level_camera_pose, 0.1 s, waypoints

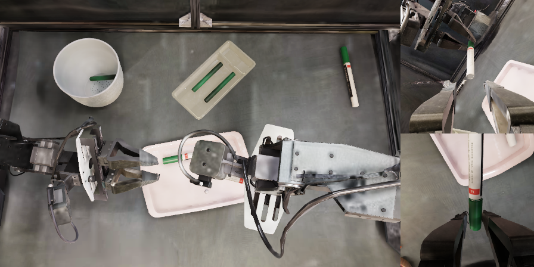R 111 576 58, 3 100 -1, 26 0 97, 14. L -75 572 82, 99 -1 -14, -7 82 -57, 31. Camera 703, 1 97 25, 100 -1 0
R528644264503600499526500597014 L481643270599499486493582443031

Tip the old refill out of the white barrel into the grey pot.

R523642264500600500521501598000 L481643270599500486492582443032
